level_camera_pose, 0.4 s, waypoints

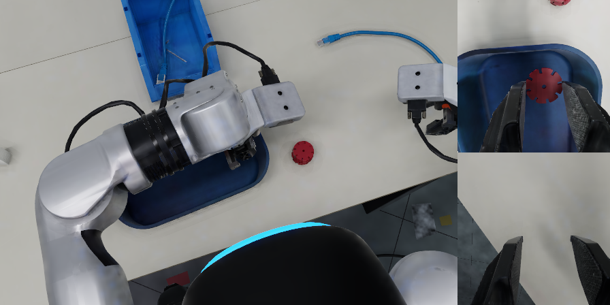R 301 624 248, -10 99 1, 14 1 99, 41. L 20 601 200, 21 97 7, 32 0 -95, 30. Camera 693, 0 96 30, 100 0 0
R575656312490599501514501599041 L505650300521597507532500405030

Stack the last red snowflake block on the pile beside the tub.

R575656312490599501514501599040 L522650302524597507534498406025
